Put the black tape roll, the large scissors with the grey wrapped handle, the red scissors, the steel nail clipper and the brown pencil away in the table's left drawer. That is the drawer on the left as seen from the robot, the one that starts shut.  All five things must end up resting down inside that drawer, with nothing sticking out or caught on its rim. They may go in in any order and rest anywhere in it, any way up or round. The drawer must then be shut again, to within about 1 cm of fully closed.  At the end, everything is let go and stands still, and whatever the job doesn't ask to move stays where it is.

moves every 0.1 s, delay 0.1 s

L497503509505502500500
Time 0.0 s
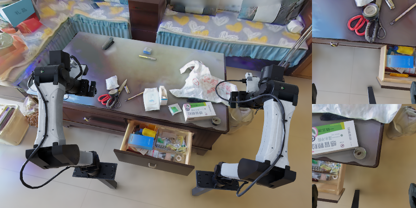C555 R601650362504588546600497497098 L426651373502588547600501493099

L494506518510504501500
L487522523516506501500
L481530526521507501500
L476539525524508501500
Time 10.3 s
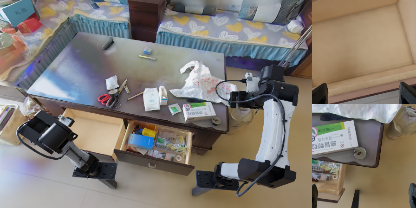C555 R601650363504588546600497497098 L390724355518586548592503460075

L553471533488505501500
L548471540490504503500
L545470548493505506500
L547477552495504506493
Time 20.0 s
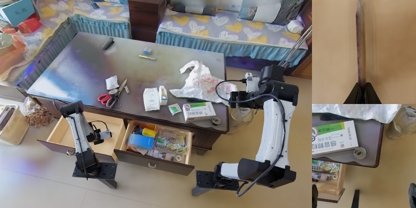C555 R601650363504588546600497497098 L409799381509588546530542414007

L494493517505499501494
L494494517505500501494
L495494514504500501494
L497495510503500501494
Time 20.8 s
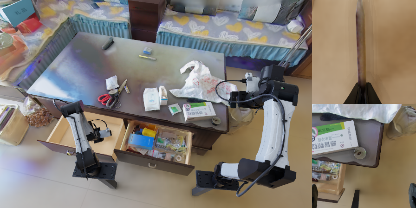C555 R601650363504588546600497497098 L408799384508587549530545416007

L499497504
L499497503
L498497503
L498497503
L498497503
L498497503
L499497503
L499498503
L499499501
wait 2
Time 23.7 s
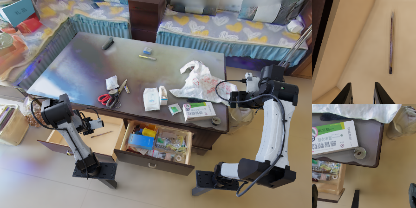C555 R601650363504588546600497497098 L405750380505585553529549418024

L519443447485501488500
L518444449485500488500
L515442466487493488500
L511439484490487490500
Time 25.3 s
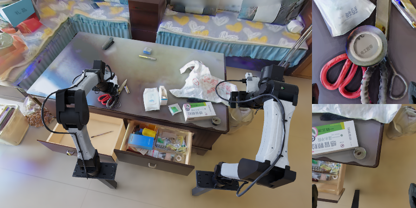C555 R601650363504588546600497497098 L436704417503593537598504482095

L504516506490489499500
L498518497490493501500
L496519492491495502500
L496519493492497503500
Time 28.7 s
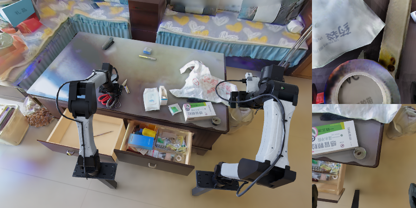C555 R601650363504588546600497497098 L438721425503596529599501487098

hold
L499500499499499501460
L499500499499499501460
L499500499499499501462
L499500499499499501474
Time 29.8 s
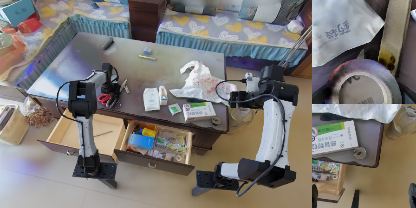C555 R601650363504588546600497497098 L438721424503596528599501487067

L484454489505504500490
L467455478510506500490
L450465458511507499490
L444468454513507499490
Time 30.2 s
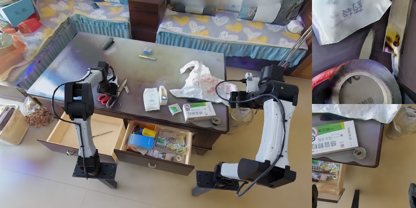C555 R601650363504588546600497497098 L431716417503597524599501486067

L447473456515508499490
L451477457515510499490
L453480457515511499490
L452480457515512499490
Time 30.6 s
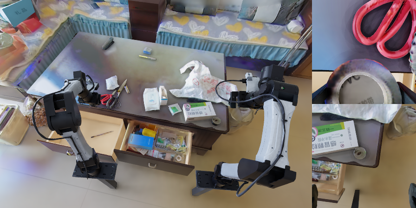C555 R601650363504588546600497497098 L411713397505596528599499486067

L452481456515512500490
L453482455515513500490
L452483456515512502490
L452483457515512503490
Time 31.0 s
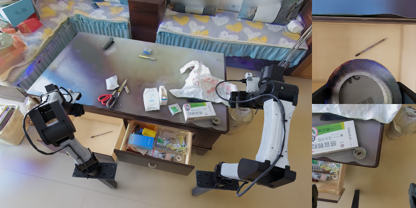C555 R601650363504588546600497497098 L391712379507594534599498485067

L450496464514510505490
L450510469514508506490
L466535488511505505490
L480556506509503504490
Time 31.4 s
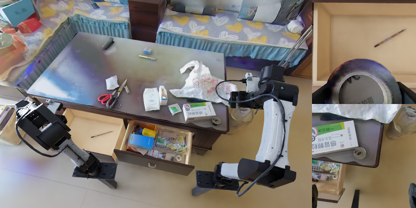C555 R601650363504588546600497497098 L371714365504590543599502486067

L494565521508504504490
L496562528509503505490
L496560533510503506490
L496559533509501506490
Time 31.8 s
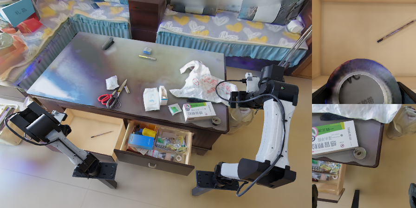C555 R601650363504588546600497497098 L371739364507591542599500485067

L498559535508500504490
L501558536508499503490
L501554540507499503490
L498550545507498503490
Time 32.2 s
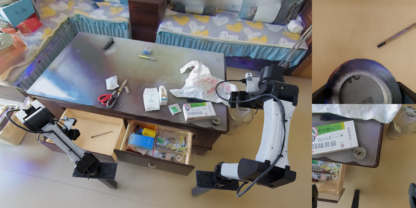C555 R601650363504588546600497497098 L375764369510591541599497483067

L494546551507498505490
L494546551506498505490
L497544546505498503490
L499543542504499502490
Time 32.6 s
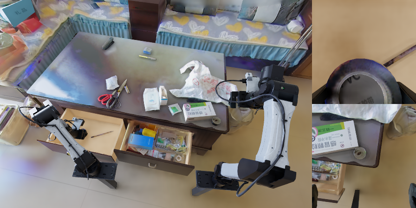C555 R601650363504588546600497497098 L378784380510590542598497483067

L499533535504499502490
L499524529503499502490
L499513523503500502490
L498507520503500502490
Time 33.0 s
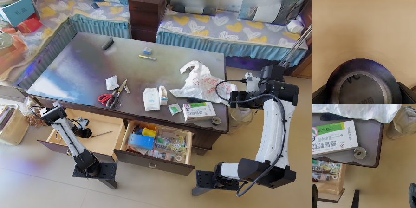C555 R601650363504588546600497497098 L379797387510590542598497482067

L497501516503500502490
L498498513503500502490
L498497511503500502490
L499497510503500502490
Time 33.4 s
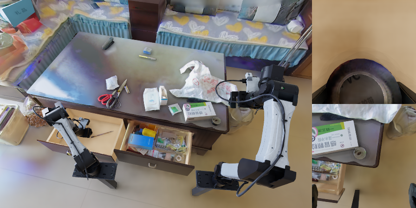C555 R601650363504588546600497497098 L379799389510590542598497482067

L499497510503500502490
L499496510503500501490
L500497508
L499497506
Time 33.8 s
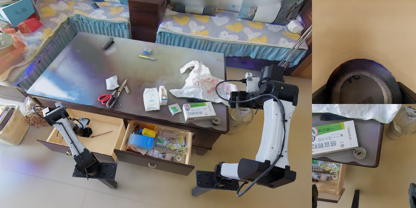C555 R601650363504588546600497497098 L379799390509590543598498482067

L499498505
L499498503
L499499502
L500499501
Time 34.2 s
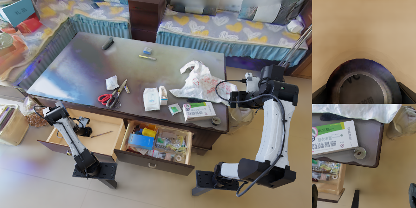C555 R601650363504588546600497497098 L378798391508589544598499483067

hold
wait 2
L501499500500500500518
L501500500500500500518
L501500500500500500516
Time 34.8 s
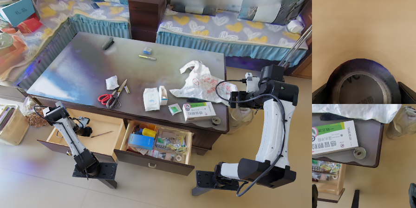C555 R601650363504588546600497497098 L378798391508589544598499483076

hold
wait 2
L501496497
L501492495500501499500
L501478485499502499500
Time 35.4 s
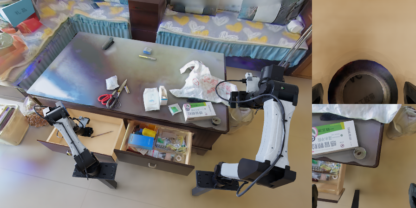C555 R601650363504588546600497497098 L378798391508589544598500483085

L500462476499503499500
L497441470500503499500
L488426468501503500500
L488421463500503499500
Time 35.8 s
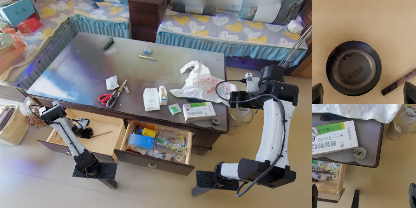C555 R601650363504588546600497497098 L380789384510590542598497482085

L494424457499503497500
L504427455497503495500
L510428453495503492500
L513424459495503492500
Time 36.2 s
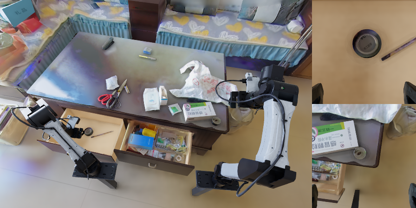C555 R601650363504588546600497497098 L375765374508589544599499483085

L515420463495503491500
L518418465495502491500
L520419466495502490500
L516418472495498492500
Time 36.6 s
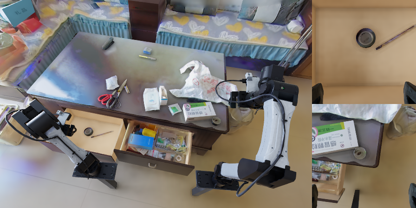C555 R601650363504588546600497497098 L373739367509589544599499483085

L509415480497495495500
L520428500497488497496
L533443516495480498500
L552468530493478497493
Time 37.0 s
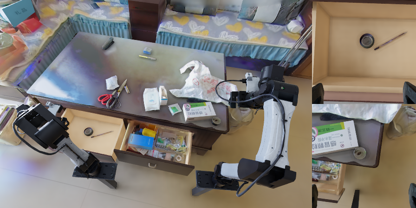C555 R601650363504588546600497497098 L374715367505589546599501489082

L560484538493478497495
L560496535492476498493
L556501532491475499500
L552499534493475502494
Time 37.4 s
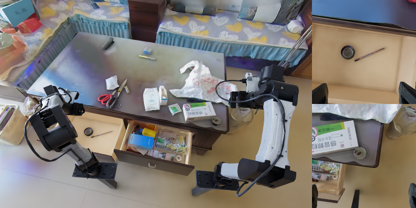C555 R601650363504588546600497497098 L397710383504592540600496498074

L548497538494475503500
L544496543494475504494
L544496545494476504495
L544498540492477504493
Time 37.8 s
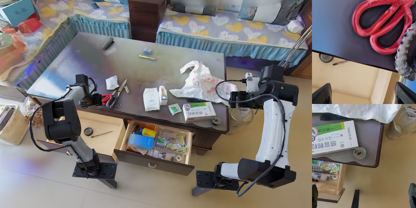C555 R601650363504588546600497497098 L420710397500594534599495511066

L545499535491478505495
L544500532489478505494
L544501529488479506500
L541500530489481506494
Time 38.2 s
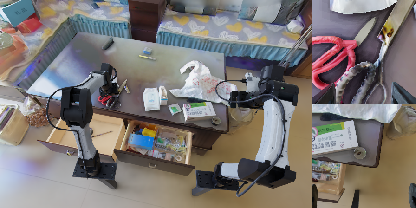C555 R601650363504588546600497497098 L441710415497595529597496525058

L539500528490483507500
L527499524493488507500
L517499520496492506500
L499500504496494507500
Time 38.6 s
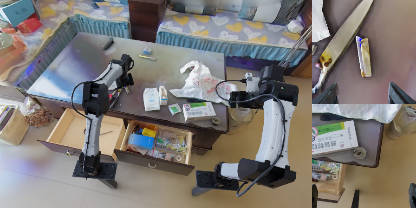C555 R601650363504588546600497497098 L460710431495596527594495534053

L488501495495495507500
L483502489495496508500
L485501491496497507500
L485500494497497507500
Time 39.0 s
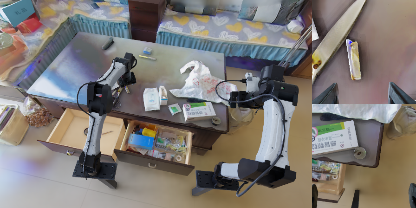C555 R601650363504588546600497497098 L462710432495596526593495537053

L485500494497497507500
L487500495498498506500
L491500497499499504500
L494501499499499503500
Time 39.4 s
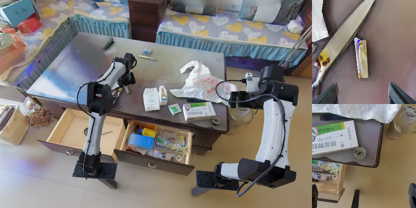C555 R601650363504588546600497497098 L459710431490597524592500538053

L497501499
hold
hold
hold
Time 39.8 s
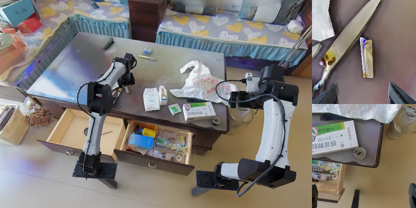C555 R601650363504588546600497497098 L458710430487597523592503539053

hold
L501504504502498499500
L501508507503496498500
L502519509503495498494
L502531509503495499494
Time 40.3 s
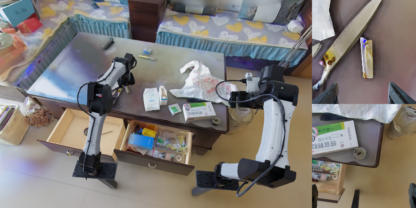C555 R601650363504588546600497497098 L458710431487596523591502541052

L503539508502497500500
L502541508
L502532508502500499500
L502525506502500499500
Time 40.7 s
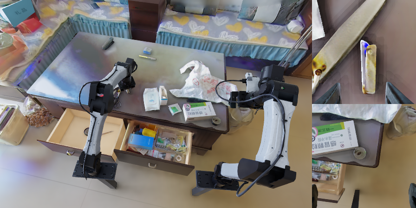C555 R601650363504588546600497497098 L458720431486597521590504544047

L501517504
L501515502501500500500
L501512501
L501509501
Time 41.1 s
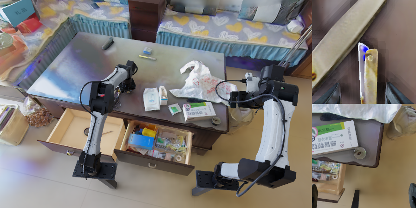C555 R601650363504588546600497497098 L458724431486597521590504544047

L501508502
L501508502
L500508502
L501508502
L501508502
L500508502
L501508502501500499460
L501508502501500499460
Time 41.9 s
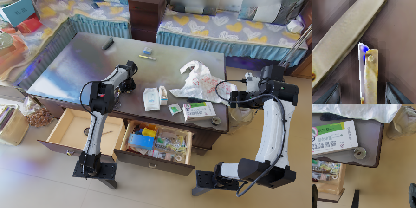C555 R601650363504588546600497497098 L458725431486597521590504544036

L501508501501500500476
L501508500501500500487
L500507500501500500487
L500507500500500500487
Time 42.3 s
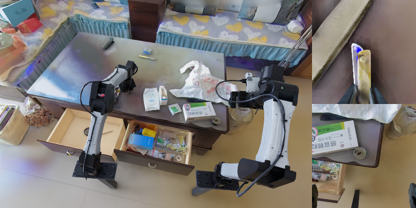C555 R601650363504588546600497497098 L458725432486597521590503544015

L499504497498500500490
L498501493497500501490
L499486495
L501472498498501500490
L495454498504499497490
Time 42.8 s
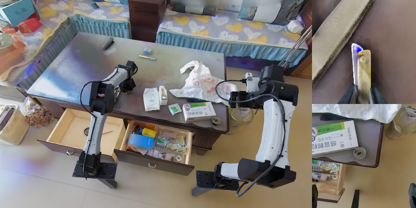C555 R601650363504588546600497497098 L458724432486597521590504544015

L489440496509498493490
L473449475511496490490
L459449466517494487490
L449457456518493486490
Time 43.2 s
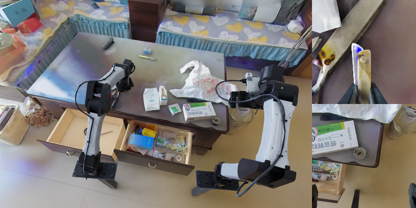C555 R601650363504588546600497497098 L453718424487597520589502546015

L450464458519494485490
L455471460518496485490
L458476457517498486490
L458477456517499486490
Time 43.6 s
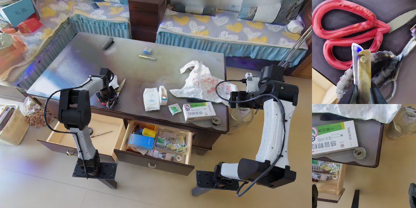C555 R601650363504588546600497497098 L430714400494597525579489560015

L458478454517500487490
L459478454517502487490
L461480454517503488490
L460480456519503489490
